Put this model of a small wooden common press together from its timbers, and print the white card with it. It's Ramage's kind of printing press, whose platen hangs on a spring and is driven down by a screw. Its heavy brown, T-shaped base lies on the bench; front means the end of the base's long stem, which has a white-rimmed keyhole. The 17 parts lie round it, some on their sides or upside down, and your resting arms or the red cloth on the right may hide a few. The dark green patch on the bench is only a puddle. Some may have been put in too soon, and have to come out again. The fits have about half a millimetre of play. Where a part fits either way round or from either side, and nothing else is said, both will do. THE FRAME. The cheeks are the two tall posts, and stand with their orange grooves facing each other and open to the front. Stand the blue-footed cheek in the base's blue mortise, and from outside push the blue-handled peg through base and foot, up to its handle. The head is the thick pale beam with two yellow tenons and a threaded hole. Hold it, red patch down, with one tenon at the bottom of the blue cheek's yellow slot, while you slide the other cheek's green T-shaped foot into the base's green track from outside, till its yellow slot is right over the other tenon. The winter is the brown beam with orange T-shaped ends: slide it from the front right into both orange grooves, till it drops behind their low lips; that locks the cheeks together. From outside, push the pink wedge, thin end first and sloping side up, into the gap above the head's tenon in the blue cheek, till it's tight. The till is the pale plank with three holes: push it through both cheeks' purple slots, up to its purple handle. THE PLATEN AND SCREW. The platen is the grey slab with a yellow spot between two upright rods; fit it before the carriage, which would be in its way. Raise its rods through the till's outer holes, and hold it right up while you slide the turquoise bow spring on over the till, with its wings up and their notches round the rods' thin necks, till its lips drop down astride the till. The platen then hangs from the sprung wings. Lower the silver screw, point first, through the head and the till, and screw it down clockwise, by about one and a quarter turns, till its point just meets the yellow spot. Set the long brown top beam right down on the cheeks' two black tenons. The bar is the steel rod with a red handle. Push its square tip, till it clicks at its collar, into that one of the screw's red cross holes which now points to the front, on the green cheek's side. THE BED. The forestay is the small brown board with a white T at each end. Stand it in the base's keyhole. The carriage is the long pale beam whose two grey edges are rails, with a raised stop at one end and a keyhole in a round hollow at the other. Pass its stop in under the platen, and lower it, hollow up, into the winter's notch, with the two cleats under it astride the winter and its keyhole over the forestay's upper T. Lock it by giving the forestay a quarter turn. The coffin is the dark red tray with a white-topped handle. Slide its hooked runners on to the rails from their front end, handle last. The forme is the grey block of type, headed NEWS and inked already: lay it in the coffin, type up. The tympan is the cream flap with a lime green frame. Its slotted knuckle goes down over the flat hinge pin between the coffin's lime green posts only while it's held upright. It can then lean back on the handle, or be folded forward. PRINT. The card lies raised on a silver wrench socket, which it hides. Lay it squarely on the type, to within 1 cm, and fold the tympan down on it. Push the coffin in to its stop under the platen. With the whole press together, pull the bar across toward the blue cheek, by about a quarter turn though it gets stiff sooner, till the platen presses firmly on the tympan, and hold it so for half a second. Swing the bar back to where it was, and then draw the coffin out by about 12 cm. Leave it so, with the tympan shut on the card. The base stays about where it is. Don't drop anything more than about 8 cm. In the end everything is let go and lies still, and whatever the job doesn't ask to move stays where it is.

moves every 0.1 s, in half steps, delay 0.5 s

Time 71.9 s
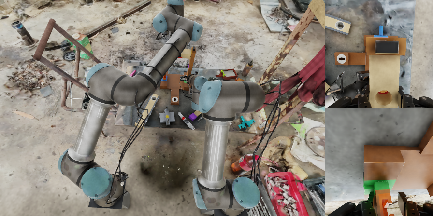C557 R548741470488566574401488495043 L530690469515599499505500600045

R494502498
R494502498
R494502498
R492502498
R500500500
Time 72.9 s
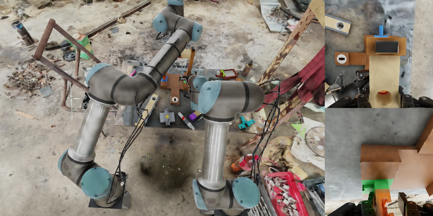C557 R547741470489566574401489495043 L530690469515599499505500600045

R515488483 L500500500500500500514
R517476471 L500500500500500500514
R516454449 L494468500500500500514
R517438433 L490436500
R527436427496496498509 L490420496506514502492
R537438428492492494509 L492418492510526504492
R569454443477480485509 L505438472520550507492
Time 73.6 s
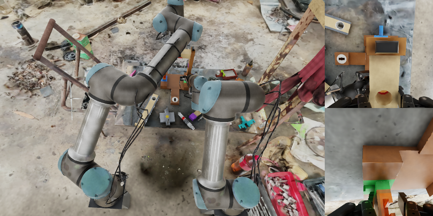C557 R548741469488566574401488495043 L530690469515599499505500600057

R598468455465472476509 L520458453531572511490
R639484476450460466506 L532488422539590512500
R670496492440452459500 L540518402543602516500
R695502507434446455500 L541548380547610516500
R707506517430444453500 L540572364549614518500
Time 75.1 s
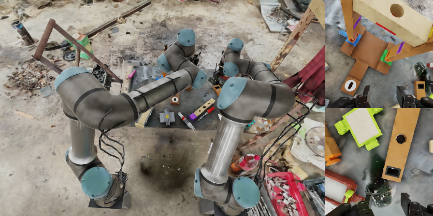C557 R608732463506599510420511441052 L540700431517593532594474524049

R600526497471476481500 L542640372547606516500
R562520497481486489500 L540636402541596514500
R534514496490492494500 L527600437531570511500
R518508497494496496500 L518566461518546507500
R510506498 L509536478510524504500
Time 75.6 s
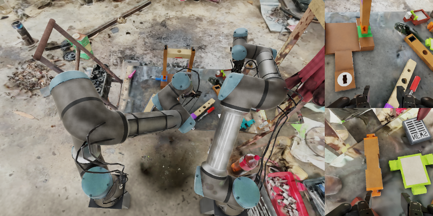C557 R638733466530594482440504420052 L546722405533586540590484460049

R506504498 L505518488504512502500
R504504498 L502510494
L502506496
hold
hold
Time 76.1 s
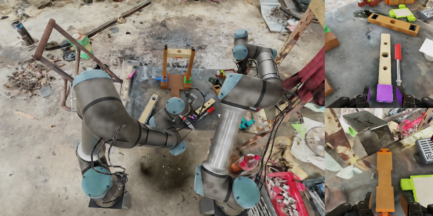C557 R645735465536591477446500416052 L551738394543581539568499427049

hold
hold
hold
hold
hold
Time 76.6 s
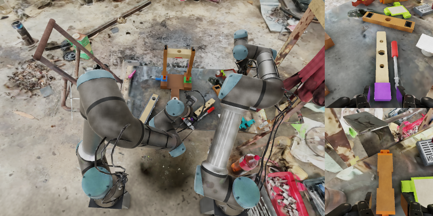C557 R646735465536590477446500416052 L552739393544581538566500425049

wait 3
L502520504
L504542506
L508558510
L509570512
L509564512
L508556510
L506542508
L504532506
L502520504
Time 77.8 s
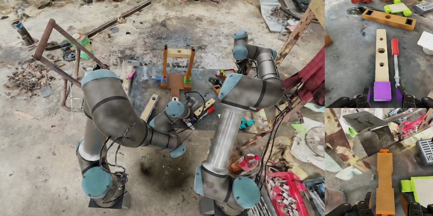C557 R646736465536591477446500416052 L552744394544581538566499425049

L502512502
L500508500502500500460
L500506500502500500460
L500504500500500500460
L500504498
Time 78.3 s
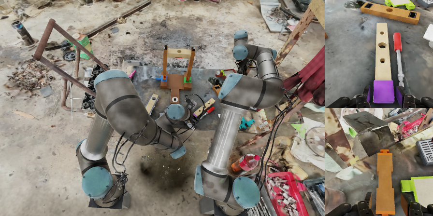C557 R646735465536590477446500416052 L553751395544581538566500425049

L498502498500500502460
L498502498500500502464
L498502498500500502464
L498502498500500502464
hold
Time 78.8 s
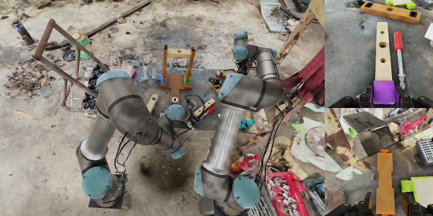C557 R646735465536590477446500416052 L554751395544581539566500425036

hold
hold
hold
hold
hold
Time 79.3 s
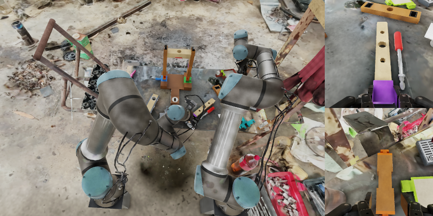C557 R646735465536590477446500416052 L554751395544581539566500425036

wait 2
L498470498
L498436498
L478408501
L458386506
L415382518500508498490
L375386530500514498490
L342398545500524498490
L318408558500532498490
L307422569500538498490
L299432577500542498490
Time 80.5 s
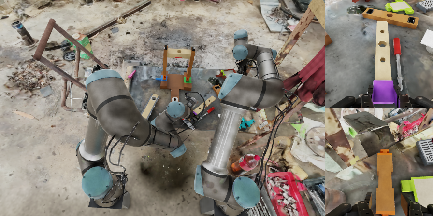C557 R646735465536590477446500416052 L550741395543581539566501425036

L298442585500544498490
L298446593502546498490
L300450601502546498490
L301454607502544496490
L305456615502544496490
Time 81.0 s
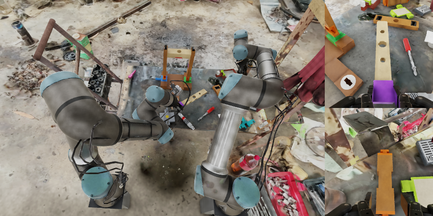C557 R646735465536590477446500416052 L525727403549581531554500416036

L305460619500544496490
L310462627500542496490
L314462633500542496490
L320462640500542496490
L327462648500540498490
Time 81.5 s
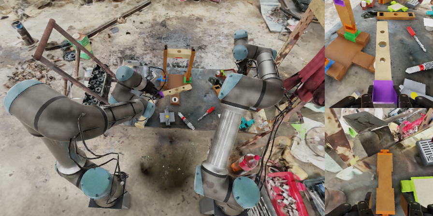C557 R646735465536590477446500416052 L496721418555581519532500405036

L339462658500538498490
L352464667500538498490
L384466668500528498490
L414470666500520498490
L462482642500512498490
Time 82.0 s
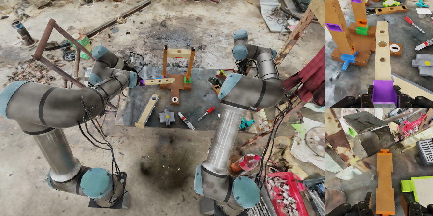C557 R646735465536590477446500416052 L468716439559581505510499401036

L504492620
L516498583
L518500551
L513498527
L507496514
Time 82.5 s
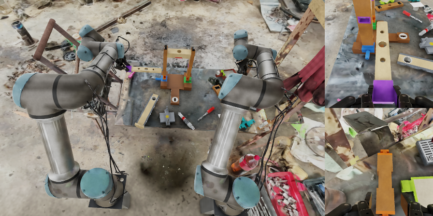C557 R646735465536590477446500416052 L450711464560580496494499400036

L504496506
L502496502
L502496500
hold
hold
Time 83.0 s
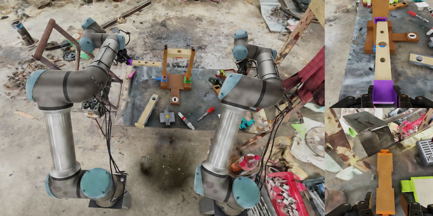C557 R646735465536590477446500416052 L452711474560580495493499400036

hold
R508522496502502502500
R516544489
R521560485
R525568483
R523564483
R519556485
R516542489
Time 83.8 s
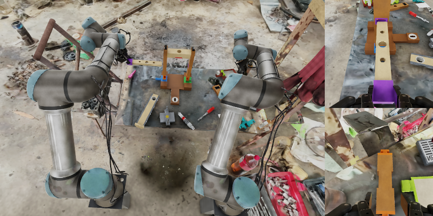C557 R646737465535591477446500416052 L452711474560580495493499400036

R512532491
R508522494
R504514496
R502508498498500500460
R502506498498500500460
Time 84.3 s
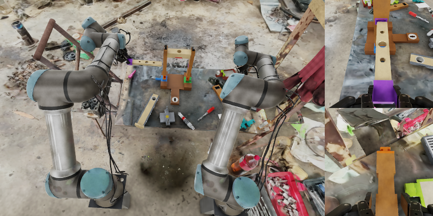C557 R649745463535591478445501416052 L452711474560580495493499400036

R502504498498500500460
hold
R502502500500500500460
R500502500500500500462
R500502500500500500462
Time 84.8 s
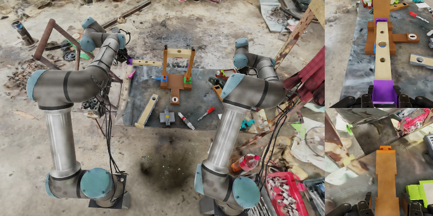C557 R650747462535591478445500416052 L452711474560580495493499400036

R500502500500500500462
hold
hold
hold
hold
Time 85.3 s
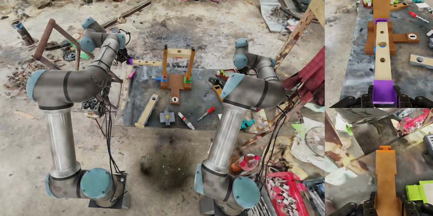C557 R650748462535591477445500416038 L452711474560580495493499400036

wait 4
R488482499
R478462497
R456428496
R438392497
R375386476497496520490
R318394454490494541490
R250402429483494563490
R202406412478496581490
R163406397470502597490
R139402390467508608490
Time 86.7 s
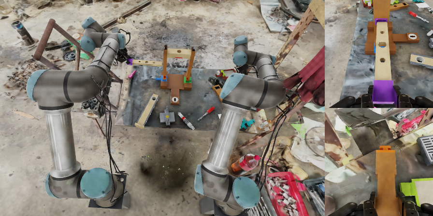C557 R645740461534591476445499416039 L452711474560580495493499400036

R131402391463520616490
R127400393459528620490
R141404400457544620490
R153408410455556620490
R184418422453570614490
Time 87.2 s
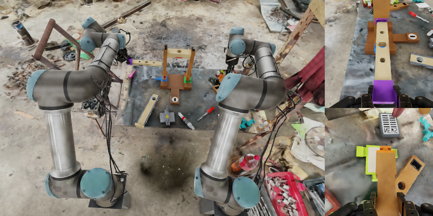C557 R604727449498594466453469417039 L452711474560580495493499400036

R211426435451580610490
R252440451457590600490
R284452464462596590490
R327468480474598579490
R359480490485600569490
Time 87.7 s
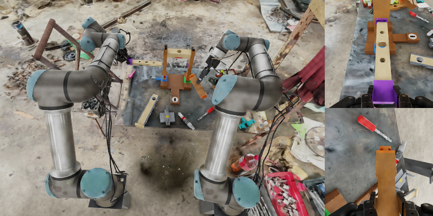C557 R549714433438564455472428437038 L452711474560580495493499400036

R400496503495602562490
R429506513501604558490
R465514522500600554490
R493520526496596550490
R526528535486594545490
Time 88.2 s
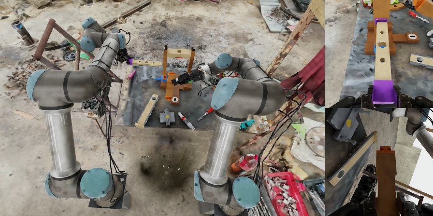C557 R514707427402516486490408463038 L452711474560580495493499400036

R550538542476594541490
R578548552466594534490
R599558562457596526490
R619568569451594518490
R633572572448592510490
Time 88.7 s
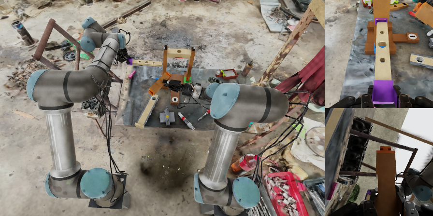C557 R505709431408488538499405467038 L452711474560580495493499400036

R637572568452584502490
R637570564454576498490
R599566560468554495490
R561566555480536497490
R526562549490520496490
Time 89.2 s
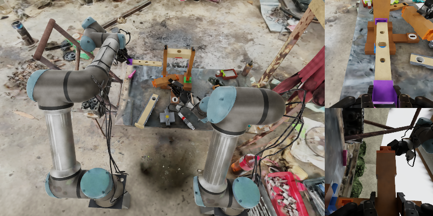C557 R519718440440488579503401487038 L452711474560580495493499400036

R506560544494510498490
R498548536
R493536528
R495522520
R497512512
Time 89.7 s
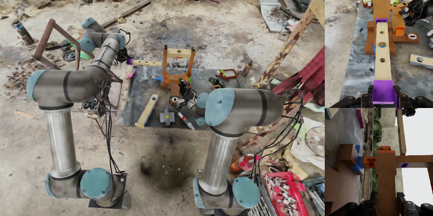C557 R534728450467505594501400506038 L452711474560580495493499400036

R498504506
hold
hold
hold
hold
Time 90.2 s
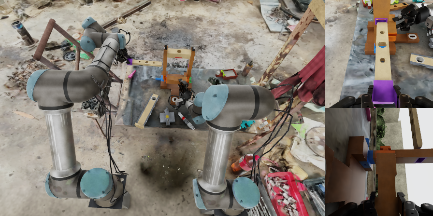C557 R534735454469507595501400507038 L452711474560580495493499400036

R498500500
R498500498502498502490
R498500500
R498502502
R500504502
R500504504
R498502504
R496502504
R494500504
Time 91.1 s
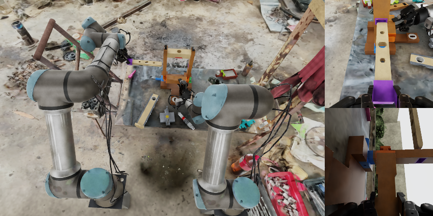C557 R533735455469505595501400506038 L452711474560580495493499400036

R496500502
R498500502
R498500504498498500490
R500500504498496500490
R500502506
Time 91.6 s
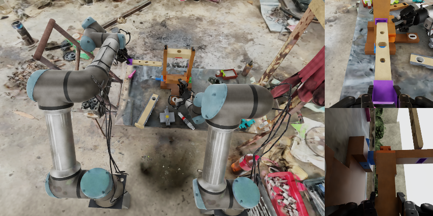C557 R533735455468505595501400506038 L452711474560580495493499400036

R502502506500494500490
R502502506500494500490
R502502506500492500490
R502500506500492500490
R502500506
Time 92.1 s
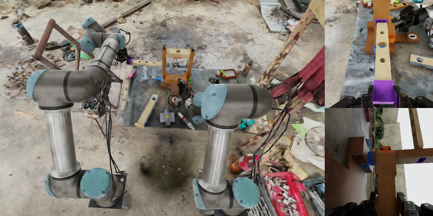C557 R533735456468506594501400506038 L452711474560580495493499400036

R500500506
R500500508
R500500508
R500500500
R500500500
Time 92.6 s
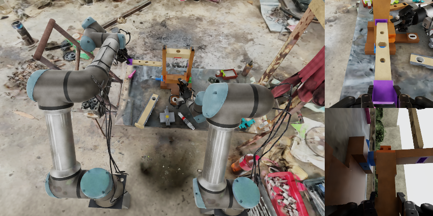C557 R533735457464505593501400506038 L452711474560580495493499400036

R500500498
R502500496
R502500496
R502500496
R504500496500502498490
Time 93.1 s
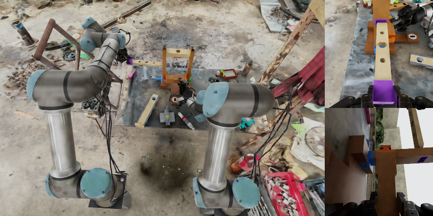C557 R533735457463506593501400506038 L452711474560580495493499400036

hold
R504498500
R502498504
R500498506
R498498506
R498498508
R498500508
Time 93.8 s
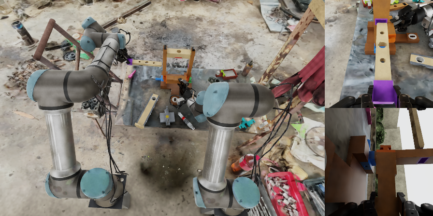C557 R534736457464506593501400507038 L452711474560580495493499400036

R498502508
R498502508
R500504510
R500502508
R500502508
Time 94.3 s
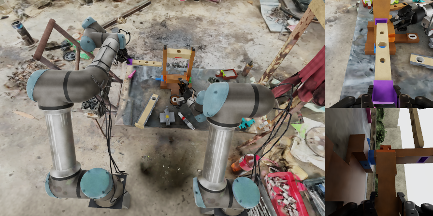C557 R534735457464506593500400506038 L452711474560580495493499400036

R500502510
R500502508
R500502510
R500502510
R500502508
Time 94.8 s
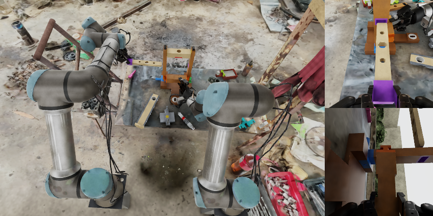C557 R534735458464506593500400506038 L452711474560580495493499400036

R500502508502500500490
R500504508
R500502508
R500502508
R500502508
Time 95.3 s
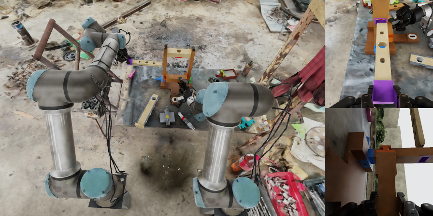C557 R534735459464506593500400507038 L452711474560580495493499400036

R500502508
R500502506
R500502504
hold
hold
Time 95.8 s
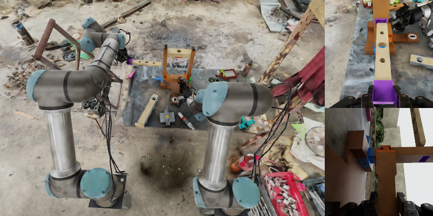C557 R534735460464505593500400506038 L452711474560580495493499400036

hold
hold
hold
hold
hold
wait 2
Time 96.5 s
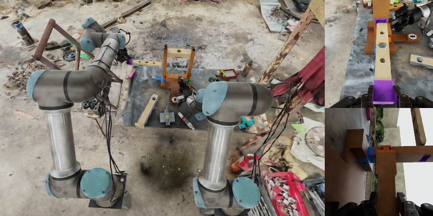C557 R534735461464505593500400505038 L452711474560580495493499400036

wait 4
R500500500502500500514
R500500500502500500507
R500500500502500500507
R500500500500500500507
R500500500500500500507
hold
